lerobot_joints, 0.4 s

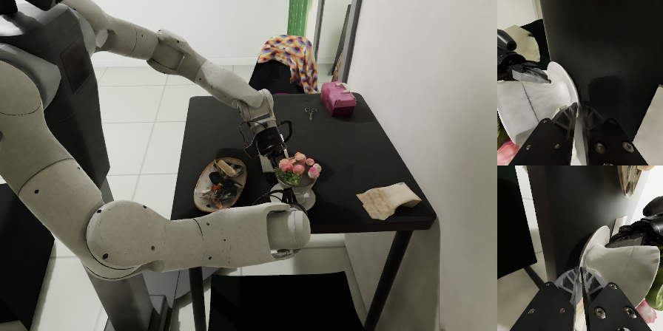R joints -39 -58 21 -58 -71 -43 -7, 542 -52 23, 28 74 -61, -7 65 76, 4. L joints 37 -50 -13 -65 58 -37 1, 533 83 22, 33 -70 -63, -3 66 -75, 4. Camera 372 -695 721, 4 77 -63, 100 -5 1
{"right_j1.pos": -39.2, "right_j2.pos": -57.9, "right_j3.pos": 20.9, "right_j4.pos": -57.6, "right_j5.pos": -71.1, "right_j6.pos": -43.0, "right_j7.pos": -7.1, "right_grip.pos": 4, "left_j1.pos": 37.0, "left_j2.pos": -49.7, "left_j3.pos": -12.9, "left_j4.pos": -64.9, "left_j5.pos": 57.9, "left_j6.pos": -36.6, "left_j7.pos": 1.2, "left_grip.pos": 4}

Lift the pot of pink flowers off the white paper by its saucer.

{"right_j1.pos": -39.5, "right_j2.pos": -57.7, "right_j3.pos": 20.9, "right_j4.pos": -58.2, "right_j5.pos": -70.8, "right_j6.pos": -42.4, "right_j7.pos": -6.5, "right_grip.pos": 23, "left_j1.pos": 36.9, "left_j2.pos": -50.0, "left_j3.pos": -12.8, "left_j4.pos": -64.5, "left_j5.pos": 57.6, "left_j6.pos": -37.0, "left_j7.pos": 1.2, "left_grip.pos": 17}
